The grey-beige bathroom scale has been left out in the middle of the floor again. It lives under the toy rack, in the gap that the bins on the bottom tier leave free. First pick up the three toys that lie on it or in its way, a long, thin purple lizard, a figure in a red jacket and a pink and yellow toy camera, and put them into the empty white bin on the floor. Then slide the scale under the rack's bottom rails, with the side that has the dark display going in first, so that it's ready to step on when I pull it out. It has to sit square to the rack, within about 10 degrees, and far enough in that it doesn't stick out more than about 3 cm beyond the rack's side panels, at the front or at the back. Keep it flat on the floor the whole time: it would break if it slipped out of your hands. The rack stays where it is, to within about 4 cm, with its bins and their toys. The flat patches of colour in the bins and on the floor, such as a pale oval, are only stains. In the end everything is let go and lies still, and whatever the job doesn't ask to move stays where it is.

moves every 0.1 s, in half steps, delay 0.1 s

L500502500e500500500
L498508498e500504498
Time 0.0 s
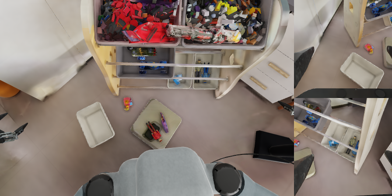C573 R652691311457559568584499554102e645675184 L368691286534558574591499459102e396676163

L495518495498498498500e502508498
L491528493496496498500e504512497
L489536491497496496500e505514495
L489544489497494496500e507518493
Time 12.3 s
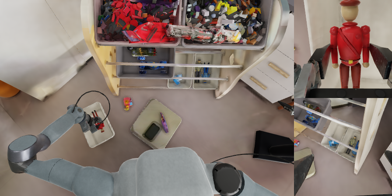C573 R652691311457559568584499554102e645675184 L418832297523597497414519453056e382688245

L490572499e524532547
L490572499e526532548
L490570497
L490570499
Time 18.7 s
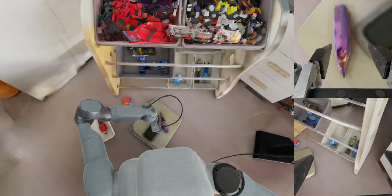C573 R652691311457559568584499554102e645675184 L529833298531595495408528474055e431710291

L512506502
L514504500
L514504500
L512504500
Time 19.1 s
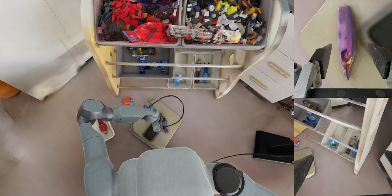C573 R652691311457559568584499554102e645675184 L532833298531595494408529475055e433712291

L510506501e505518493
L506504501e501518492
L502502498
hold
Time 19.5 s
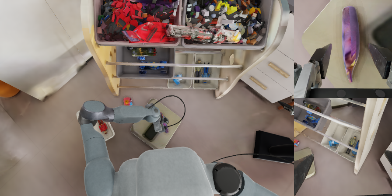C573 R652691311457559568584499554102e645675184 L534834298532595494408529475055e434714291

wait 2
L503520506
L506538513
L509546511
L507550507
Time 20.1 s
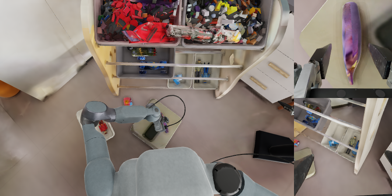C573 R652691311457559568584499554102e645675184 L535838299532595494408529475055e436716290

L508544501
L506536499e514532486
L502520498500502500460e506522487
L502506498498500500460
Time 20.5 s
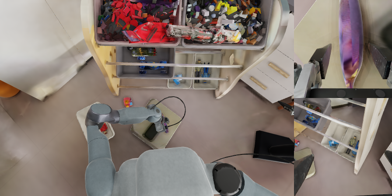C573 R652691311457559568584499554102e645675184 L536845300531595495408529475055e440721289

L501500504500500500460
L502500502500500500466
L502500500500500500466
L502500500500500500466
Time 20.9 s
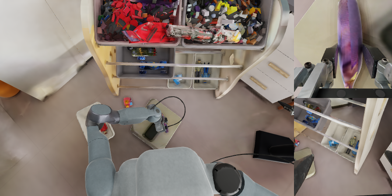C573 R652691311457559568584499554102e645675184 L536846300531595494408529475034e440722288

L502480500
L500460500
L504428502
L504408501
L506438501e476480501
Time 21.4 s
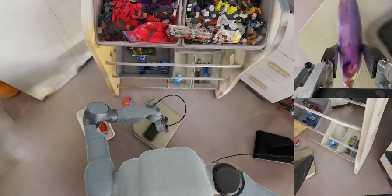C573 R652691311457559568584499554102e645675184 L536837300530595494407528475034e437718289

L506478497e489500494
L499500492
hold
hold
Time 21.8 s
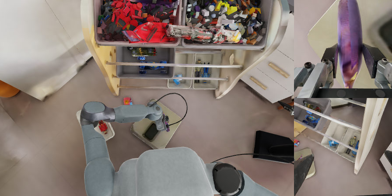C573 R652691311457559568584499554102e645675184 L537831300531595494408529475034e434716290

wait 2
L476482499500498502490
L452464498499498506490
L444458499497498506490
L448460497498498504490
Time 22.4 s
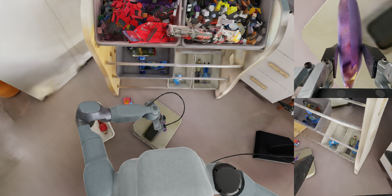C573 R652691311457559568584499554102e645675184 L530827299529596494407526474034e429712289

L442466496497496506490
L442470495497496506490
L440476496499498506490
L436482494497498508490
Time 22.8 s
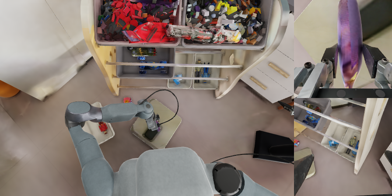C573 R652691311457559568584499554102e645675184 L517821299525597493407522471034e420706287

L433490491497498508490
L432494493497496508490
L430498493497496508490
L434498493497498508490
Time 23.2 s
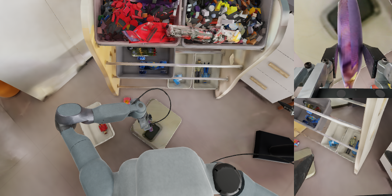C573 R652691311457559568584499554102e645675184 L503819298520598492406516469034e412701283

L432500493495498507490
L432500493497496508490
L430500495497496508490
L432500493497498508490
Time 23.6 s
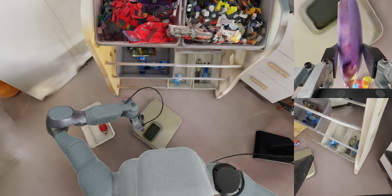C573 R652691311457559568584499554102e645675184 L489818297515598490407510466034e405697278

L430500497497496508490
L430502493497496508490
L430502495497496508490
L432500493497498508490
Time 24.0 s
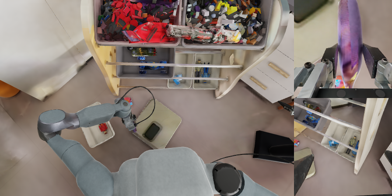C573 R652691311457559568584499554102e645675184 L475818297510599488407505463034e399694273

L430500497497498508490
L430502495497496508490
L428502497497496508490
L428502497497496508490
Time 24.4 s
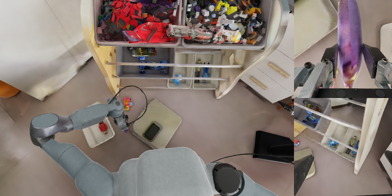C573 R652691311457559568584499554102e645675184 L462818295505599486408499462034e394691268

L428502499497496510490
L428502497497496510490
L428500499497496508490
L426500496497496508490
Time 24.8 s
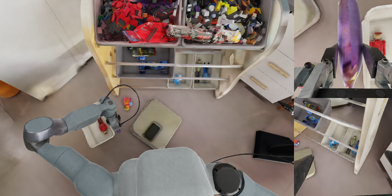C573 R652691311457559568584499554102e645675184 L447818295500599484409493460034e390688263

L426502498497496508490
L428502497497496508490
L426504496497496510490
L428506497497496510490
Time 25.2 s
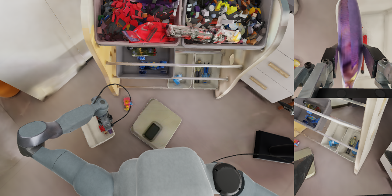C573 R652691311457559568584499554102e645675184 L433818294495598482410488458034e387686258

L428514497497496508490
L428520497497494508490
L434532495497494508490
L440542494497496506490
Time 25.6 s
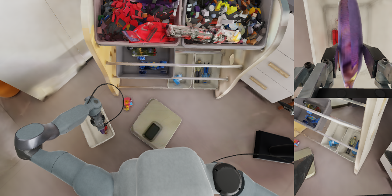C573 R652691311457559568584499554102e645675184 L419821294491597480412482456034e386686256

L448552493497498506490
L454556494497498506490
L462560495
L464564495498498504490
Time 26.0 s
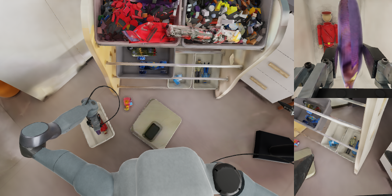C573 R652691311457559568584499554102e645675184 L410832293488597478413479455034e388690258

L467566494497498506490
L467564494497498506490
L468564496
L472564496
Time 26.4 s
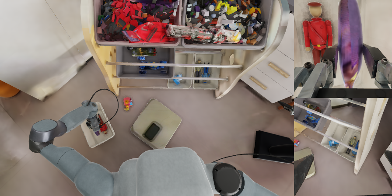C573 R652691311457559568584499554102e645675184 L405845293486596477414477454034e392698263

L480556495
L488548496
L492526499498498502516
L494508497498498502516
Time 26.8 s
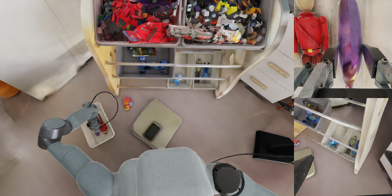C573 R652691311457559568584499554102e645675184 L403855292486596476414476454035e396704265

L496502501500500502514
L500502500500500500505
hold
hold
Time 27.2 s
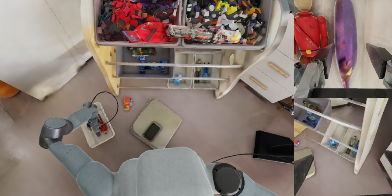C573 R652691311457559568584499554102e645675184 L402855292485596476415476454049e397705266

hold
L498466500
L498434500
L516408516502502498500
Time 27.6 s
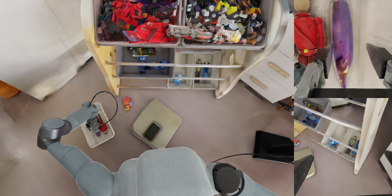C573 R652691311457559568584499554102e645675184 L402853292485596475415475454049e396704265

L537398525504504497500
L550396537507506495500
L555400541507506495500e485442494
L557422544505506495508e497456508
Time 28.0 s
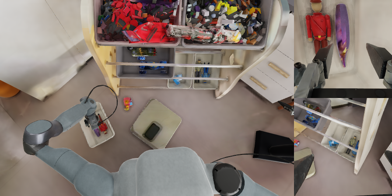C573 R652691311457559568584499554102e645675184 L405834295485596478414476455049e389691260

L551442543505508495508
L531472524502506496506
L515488510
L504498499
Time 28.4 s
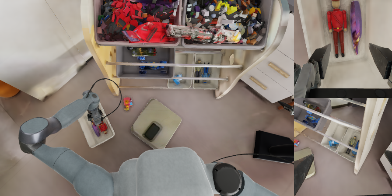C573 R652691311457559568584499554102e645675184 L414822303487597481412480458057e389685262

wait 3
L518484514502502498500
L533468528504504499500
L547466542506506497514
L551472545507506495514
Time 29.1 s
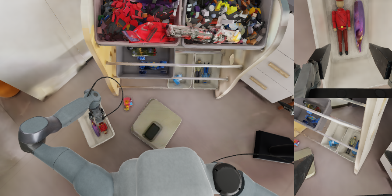C573 R652691311457559568584499554102e645675184 L418818306488598483411482459059e390684263

L549488545507506495528
L548502547506506497521
L546518546504506497519
L545528544504506497510
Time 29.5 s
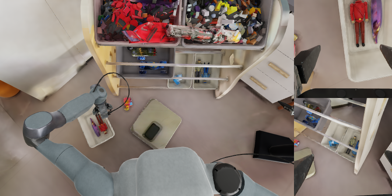C573 R652691311457559568584499554102e645675184 L429816315490599487408486463088e394684269

L539534541504504497507
L537536539504504497500
L535538541504504497500
L537540539504504497500
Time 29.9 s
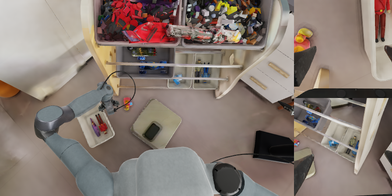C573 R652691311457559568584499554102e645675184 L438823323493599490406490466097e400689276

L535540539504504499500
L537540539504504499500
L537540539506504497500
L535540539504506497500
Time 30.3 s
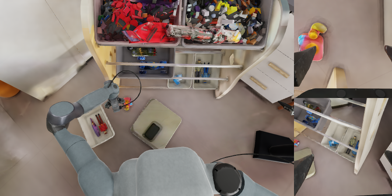C573 R652691311457559568584499554102e645675184 L447831331495600494405493469097e408695282

L536540537504504497500e547524528
L537538541504504497500
L526538534504504499500
L520534529
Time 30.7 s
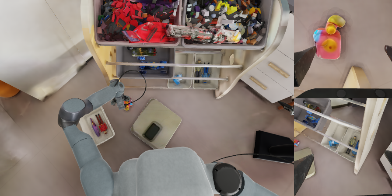C573 R652691311457559568584499554102e645675184 L455839338498600497404497473097e417700287

L517526522502502500500
L510514515
L506512513
L510512513502502498500
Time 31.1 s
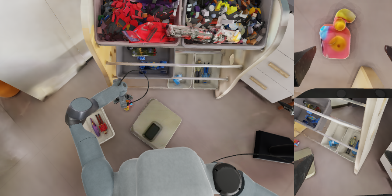C573 R652691311457559568584499554102e645675184 L459843342498600498403498474097e423704289

L514512514
L509510511
L509508511
L507508509502502498500
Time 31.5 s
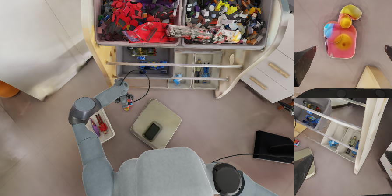C573 R652691311457559568584499554102e645675184 L461845344499600499403499475097e426706290

L505508509
L505508507e515498508
L507508507e517496510
L501504508
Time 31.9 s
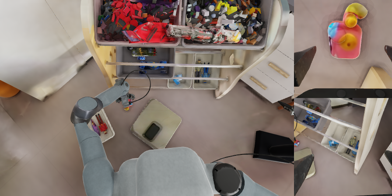C573 R652691311457559568584499554102e645675184 L463847345500600499403500476097e428707291

L495500505
L498500504
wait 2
L504518502
L508536503502498500500
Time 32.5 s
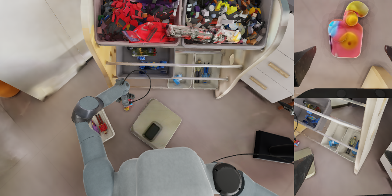C573 R652691311457559568584499554102e645675184 L463848346500600500403500476097e430708292

L506548499
L500550500500498502500
L496542501
L494534501
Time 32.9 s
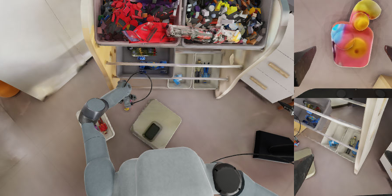C573 R652691311457559568584499554102e645675184 L465856346500600500403500475097e435714291

L492518501500500500460
L496506499500500500460
L496502499500500500460
L496502499500500502460
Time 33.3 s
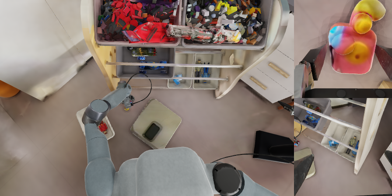C573 R652691311457559568584499554102e645675184 L465859346500600500403500474065e438717291

L496500499500500502460
L498500500500500500460
L498502500500500500460
L498480500
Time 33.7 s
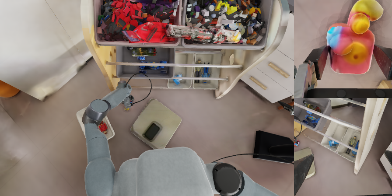C573 R652691311457559568584499554102e645675184 L464859346500600500403500474063e438717291

L500460500
L505428505
L512408504
L512438504
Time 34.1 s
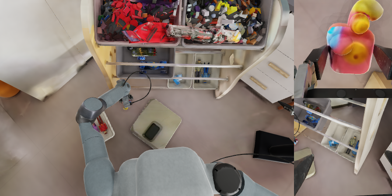C573 R652691311457559568584499554102e645675184 L463852346499600499403498474063e432711291

L516478502
L509498495
L504498499
hold
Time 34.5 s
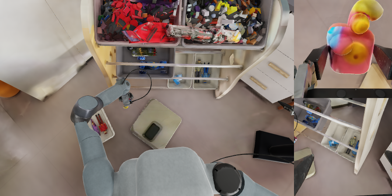C573 R652691311457559568584499554102e645675184 L464845346499600500403499475063e428705292

hold
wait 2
L476474483500496500490
L451448461500494500490
L436434451500494500490
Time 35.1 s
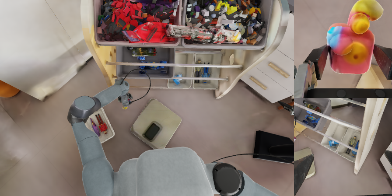C573 R652691311457559568584499554102e645675184 L460841344499600500404499472063e423702290

L445430442500494498490
L451440445
L458450452498496498490
L461460459
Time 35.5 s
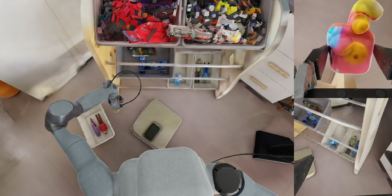C573 R652691311457559568584499554102e645675184 L447828334500600500405500467063e406691281

L457464460500496500490
L453472458500496502490
L451476455500496500490
L451482455500494500490
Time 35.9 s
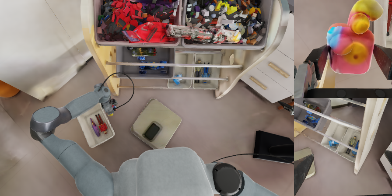C573 R652691311457559568584499554102e645675184 L439822327500600500407500464063e397685274

L449486455498494500490
L449494455498496500490
L445498455500496500490
L448510453500494500490
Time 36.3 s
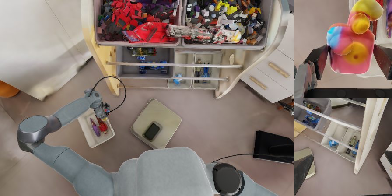C573 R652691311457559568584499554102e645675184 L426819317500600500409500459063e389682262

L451520455500494500490
L453534458498496500490
L455542458498496500490
L456552464
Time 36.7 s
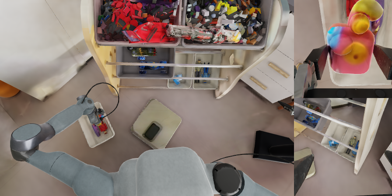C573 R652691311457559568584499554102e645675184 L417823309500600500410500456063e385682255

L462560469498496502490
L467564474498496502490
L470566480
L474568481500498502490
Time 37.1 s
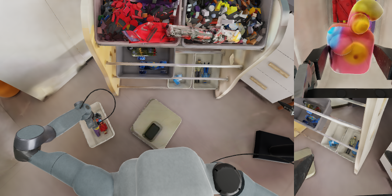C573 R652691311457559568584499554102e645675184 L410835304500600500411500454063e386686255

L476568481
L484560486
L489552494
L494530499500500500514
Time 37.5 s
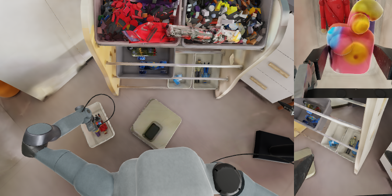C573 R652691311457559568584499554102e645675184 L407847302500600500412500453063e388693258

L494512497500498500514
L496502499500498500513
L498502500500500500505
hold
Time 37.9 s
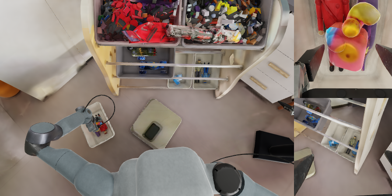C573 R652691311457559568584499554102e645675184 L407849302500600500412500452076e389695259

hold
hold
L500474500
L500448500
L504422502
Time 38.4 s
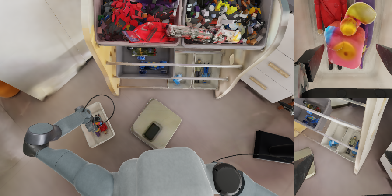C573 R652691311457559568584499554102e645675184 L406846301500600500412500452076e388693257

L508410499
L510404501
L510404501
L512404502
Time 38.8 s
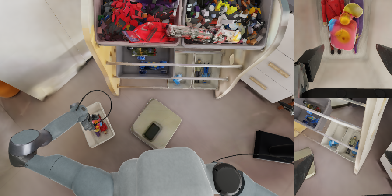C573 R652691311457559568584499554102e645675184 L405828301499600500412499452076e382683248

L512402504
L511440506
L509480505
L504500497
